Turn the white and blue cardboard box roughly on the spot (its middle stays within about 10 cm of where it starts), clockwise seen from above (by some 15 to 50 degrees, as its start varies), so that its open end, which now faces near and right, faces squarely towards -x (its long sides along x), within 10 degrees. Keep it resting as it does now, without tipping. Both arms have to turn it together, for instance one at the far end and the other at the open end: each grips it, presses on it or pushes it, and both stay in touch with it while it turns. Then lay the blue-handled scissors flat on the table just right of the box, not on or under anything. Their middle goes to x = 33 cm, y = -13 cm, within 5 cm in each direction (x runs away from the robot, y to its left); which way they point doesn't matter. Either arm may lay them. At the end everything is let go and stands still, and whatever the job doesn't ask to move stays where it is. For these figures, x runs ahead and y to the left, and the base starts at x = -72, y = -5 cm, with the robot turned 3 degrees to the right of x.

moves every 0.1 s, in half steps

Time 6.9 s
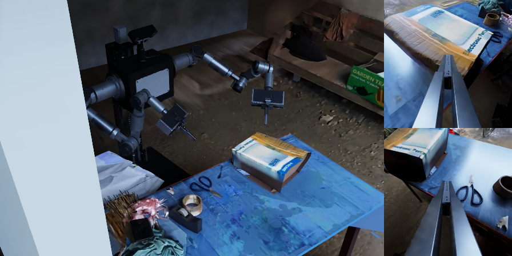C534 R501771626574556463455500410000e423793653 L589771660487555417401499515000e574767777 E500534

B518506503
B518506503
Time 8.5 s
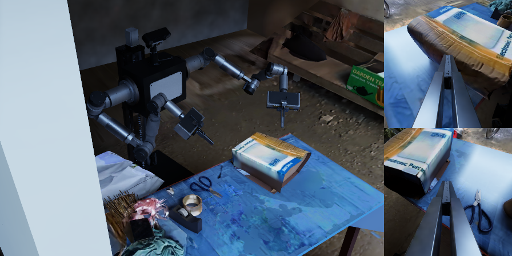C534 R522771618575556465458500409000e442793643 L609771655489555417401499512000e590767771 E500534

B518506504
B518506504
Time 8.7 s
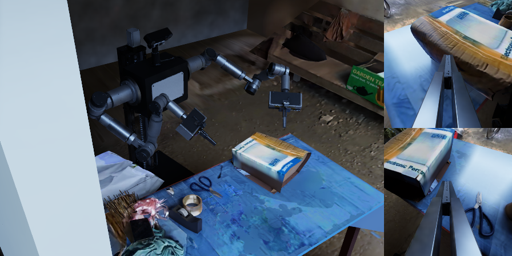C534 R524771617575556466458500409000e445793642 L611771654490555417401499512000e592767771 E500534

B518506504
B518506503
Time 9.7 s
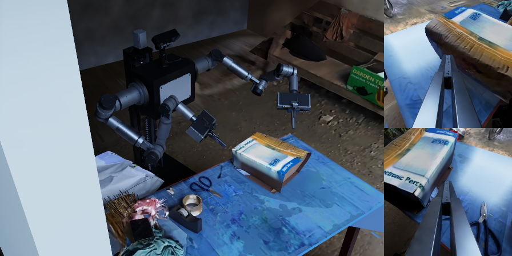C534 R535771614576556467460500409000e455793637 L621771652491555417401499510000e600767768 E500534

hold
hold
R506514497 L497516503503500500500
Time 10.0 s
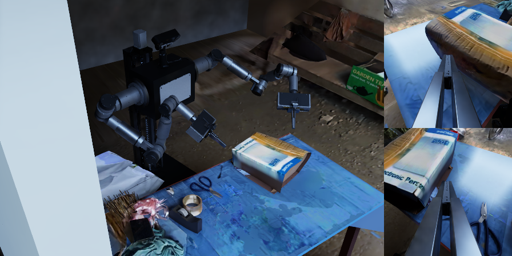C534 R535771614576556466459500409000e455793637 L621772652491555417401499511000e600767768 E500534

R510530493500500503500 L494532506507500499500
R518552493501500507500 L484554507510500499500
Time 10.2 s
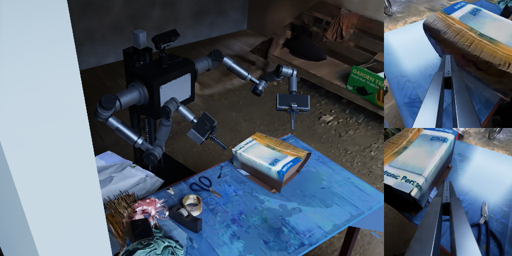C534 R537775613575557466459500409000e453795638 L620775653491557418401500511000e600769769 E500534

R527566493503500509500 L477570505513500499500
R540572503504500510500 L468576495517500500500
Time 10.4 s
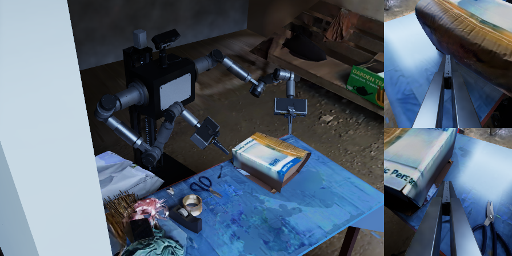C534 R540782612573560467459500409000e452797638 L618783653491561422401500511000e599771769 E500534

R551574512504502510500 L458574485518500499500
R551554523503500506500 L452554474514502497500
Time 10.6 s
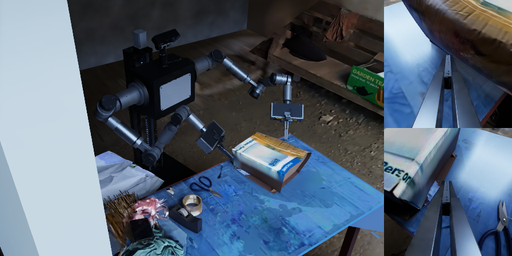C534 R546789614571563468459500409000e451798640 L613790651492566426401499511000e598773766 E500534

R546536530501500504500 L454538470510502499500
R538520530 L463520471
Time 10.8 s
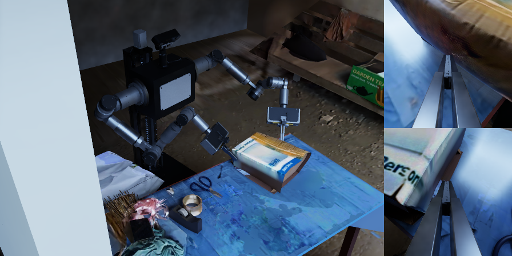C534 R550793617570564468459500409000e452797642 L609794648491569428401499511000e597774763 E500534

R529508527 L471510476
R518502516 L482504484
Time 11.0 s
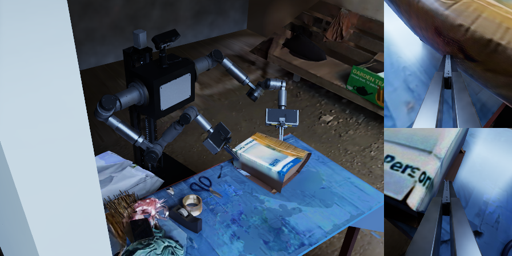C534 R552794618569564467457499410000e453796644 L608794647493569428400500510000e596774762 E500534

R508500509 L492502491
R504500507 L493500496
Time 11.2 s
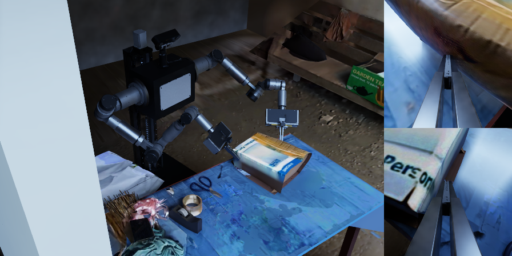C534 R552794618569564466457499410000e453796644 L608794646494569428400501509000e596774761 E500534

R503500506 L493500499
R501498504 L493500499
R503498503 L494500497
R503500503 L494500497
R501500504 L493500499
R503498506 L494500500
R503498506 L494500500
R499498504 L492500494
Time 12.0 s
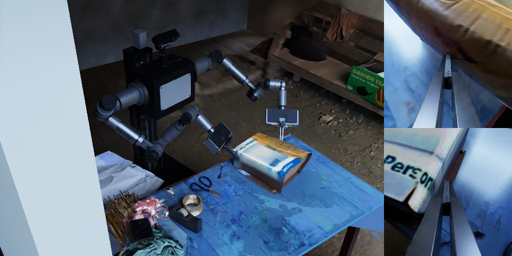C534 R552794618569564466457499410000e453796644 L608794646494569428400501509000e596774761 E500534

R497500503500500500500 L490500490
R486500503500506500500 L486500480
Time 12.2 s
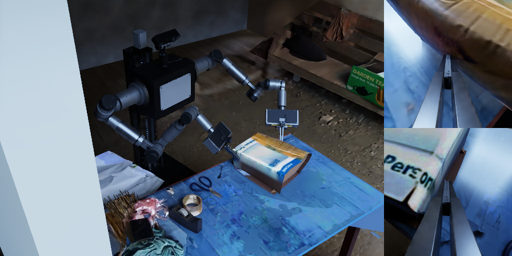C534 R552794618568565466456499410000e453796644 L608794645494569428400501509000e596774760 E500534

R479498501500510500500 L482500473499504501500
R480500503500508500500 L481500474
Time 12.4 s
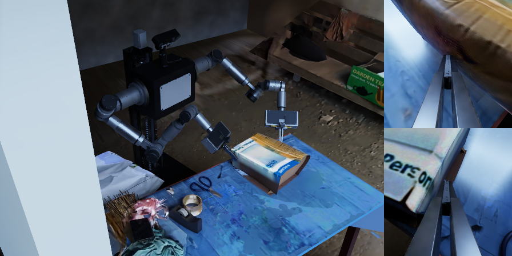C534 R550794618567565463452499412000e453797645 L607794643493569428400501510000e595774758 E500534

R483498503501508499500 L482500476
R489498503 L486500483
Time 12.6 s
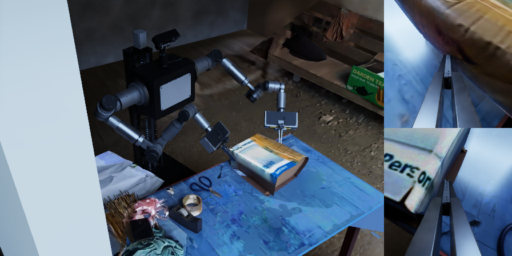C534 R548794618565565462450500414000e453797646 L605794641493569428400501510000e595774757 E500534

R494498503 L489498489
L492500494
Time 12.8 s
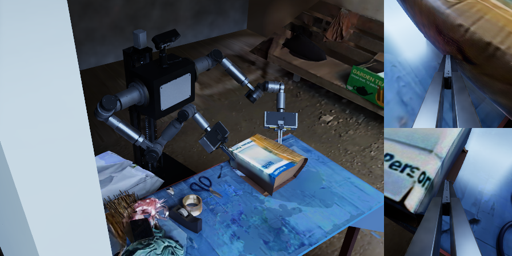C534 R547794619565565462449500414000e452798647 L605794640493569428401501510000e595774756 E500534

L493500498
L494500500
R503500503 L493500498
R503498503 L494500497
R503498503 L496500499
R503498503 L493500498
R501498504 L493500498
R490500493 L503500506
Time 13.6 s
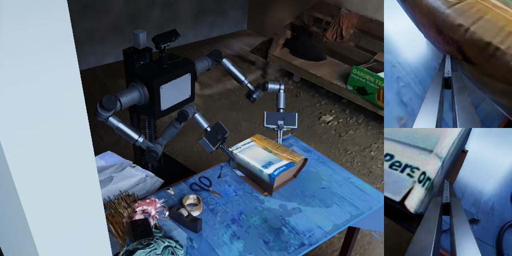C534 R547794618566565462450500414000e452798646 L605794640493569428401500510000e595774756 E500534

R479500484 L511498511
R461504468503506506500 L522496523
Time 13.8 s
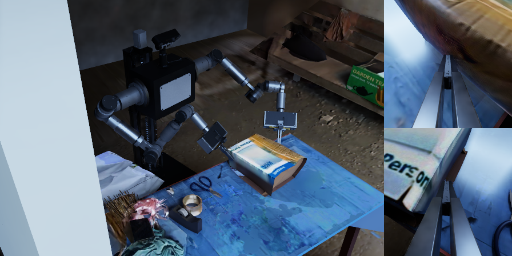C534 R544794617566565462450500413000e451799645 L604794641491568428401500512000e595774757 E500534

R445510453507512510500 L534494532
R434514438510514513540 L538486544
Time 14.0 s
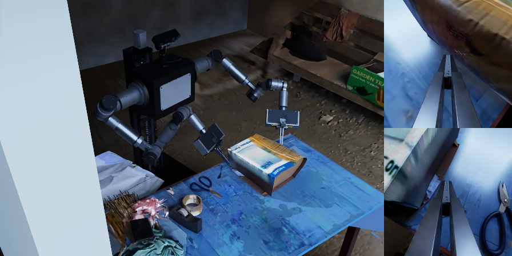C534 R538795612561569462447500415004e451799643 L608793645491568428401500512000e596773760 E500534

R429520430513516516540 L539478551
R430524428514518517540 L535472553500502500540
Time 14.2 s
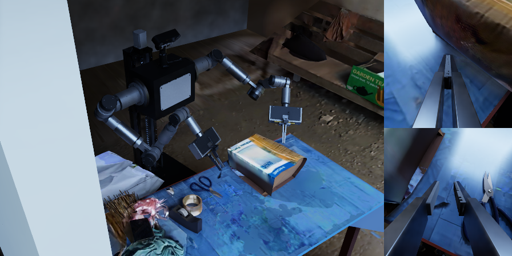C534 R530798605554575462441501419027e451798640 L612791650490568428401499513004e598772764 E500534

R434526430511516517530 L528470551500502500540
R447528437510514516517 L519470545500500500540
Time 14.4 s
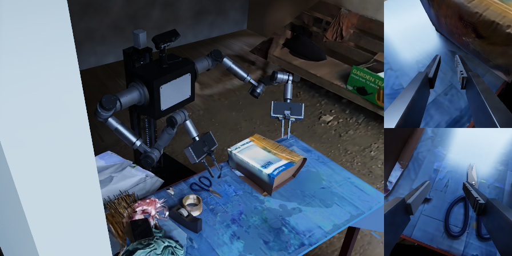C534 R524800598548579462437500422049e451797636 L615788655490568428401499513028e599770767 E500534

R458530443510512513500 L514472540501498499540
R475528457506510509500 L510476530500500500540
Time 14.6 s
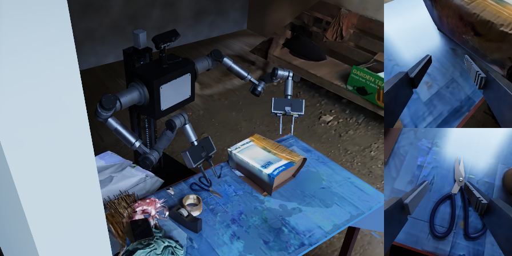C534 R520804592542582462434500425051e450797633 L616785659490569428401500513054e600769769 E500534

R485526467506508506500 L507480524500500500540
R495520480 L504488516500500500531
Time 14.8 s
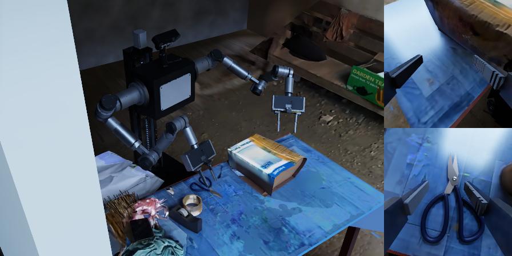C534 R519806589540584463432500427051e450797632 L616783661490569428401500513081e600768771 E500534

R500514489 L501492510500500500518
R501506496 L501496504500500500505
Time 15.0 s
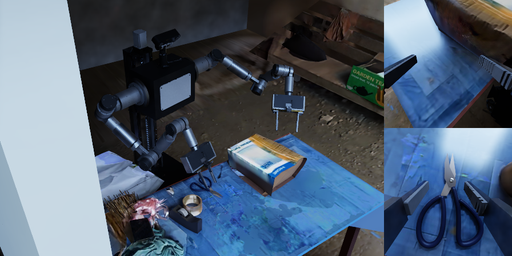C534 R519807588540584463432500427051e450797631 L616782662490569428401500513092e601768771 E500534

R501502499 L501500501
hold
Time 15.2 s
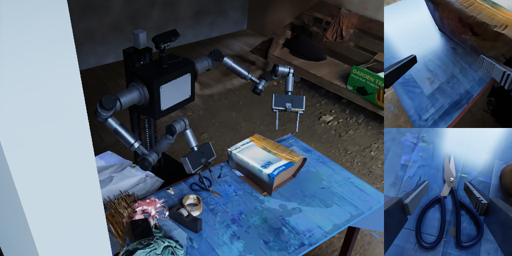C534 R519807588540584463432500427051e449798631 L617782662490569428401500513092e601768771 E500534

hold
hold
R501504499
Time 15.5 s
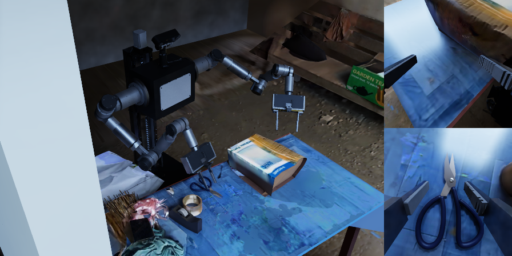C534 R519807587540584463432500427051e449798631 L617782662490569428401500513092e601768771 E500534

R504506496
R504506493
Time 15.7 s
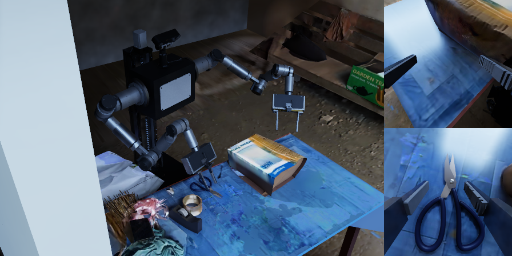C534 R520808587540584463432500427051e449798631 L617782662490569428401500513092e601768771 E500534

R504504493
R504506496
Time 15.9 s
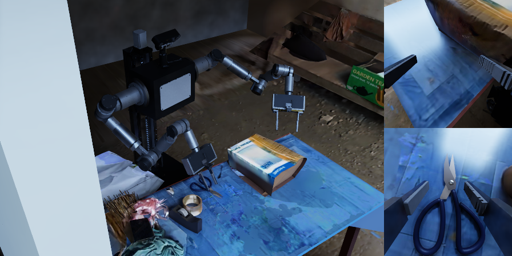C534 R520808586540584463432500427051e449798631 L617782662490569428401500513092e601768771 E500534

R504506496
R504506496
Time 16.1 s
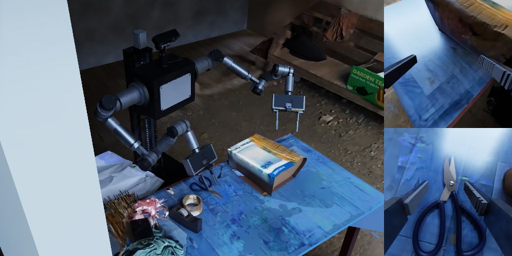C534 R521809586540584463432500427051e449798631 L617782662490569428401500513092e601768771 E500534

R504506496
R504508496
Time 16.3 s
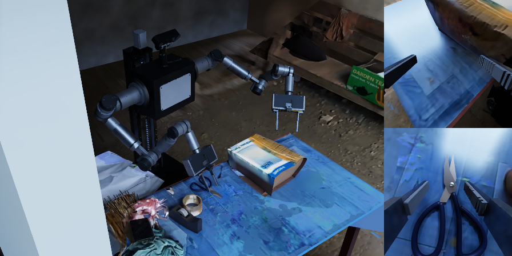C534 R521810586540584463432500427051e449798631 L617782662490569428401500513092e601768771 E500534

R503510497
R501510496
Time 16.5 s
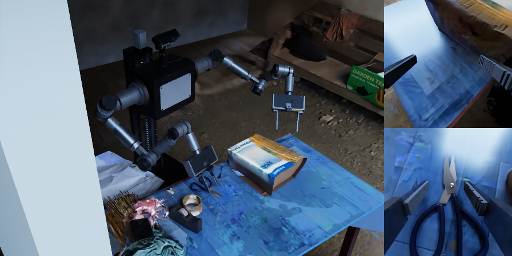C534 R521811585540584463432500427051e448798631 L617782662490569428401500513092e601768771 E500534

R501508499
R501508499
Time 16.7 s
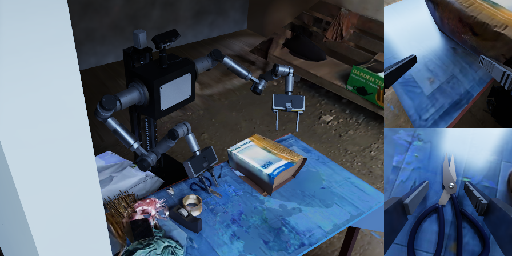C534 R521812585540584463432500427051e448799631 L617782662490569428401500513092e601768771 E500534

R500508500
R500506500
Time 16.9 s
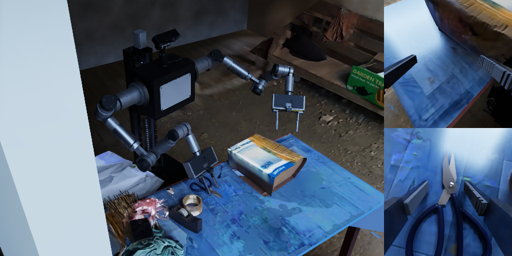C534 R521812585540584463432500427051e448799631 L617782662490569428401500513092e601768771 E500534

R500508500
R500510500
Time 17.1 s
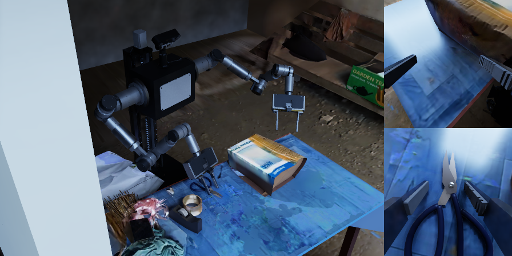C534 R521813585540584463432500427051e447799631 L617782662490569428401500513092e601768771 E500534

R500508500
R500500500
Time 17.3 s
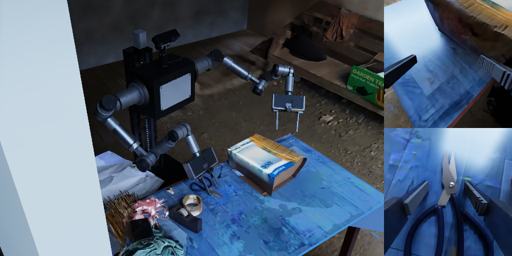C534 R521813585541583462432500427051e447800632 L616782662490569428401500513092e601768771 E500534

R500500500
hold
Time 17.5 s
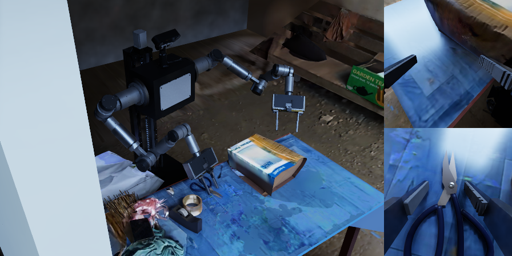C534 R521813585541583462432500427051e447800632 L616782662490569428401500513092e601768771 E500534

hold
R500500500500500500460
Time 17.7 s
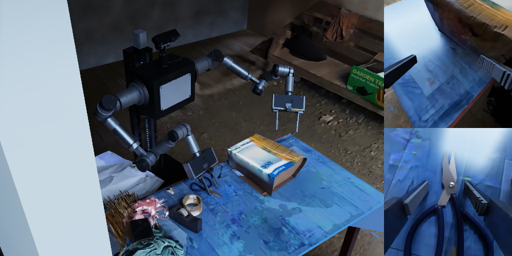C534 R522813585541583462432500427046e447800632 L616782662490569428401500513092e601768771 E500534

R500500500500500500460
R499500501500500500460
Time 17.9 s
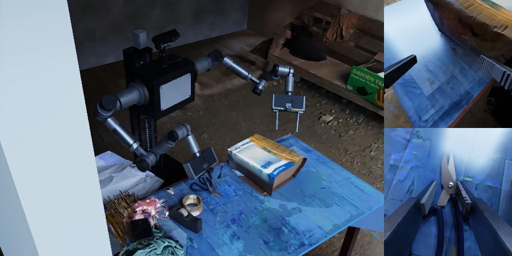C534 R522813585541583462432500427025e447800632 L616782662490569428401500513092e601768771 E500534

R499500501500500500472
R500500500500500500479
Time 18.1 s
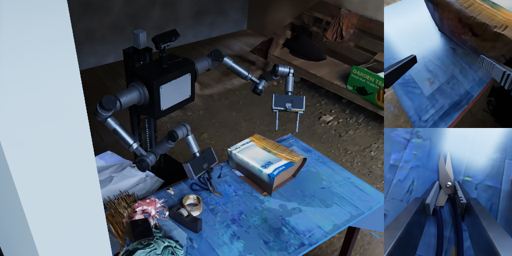C534 R522813585541583462432500427022e447800632 L616782662490569428401500513092e601768771 E500534

R500500500500500500479
R501490499500500500479
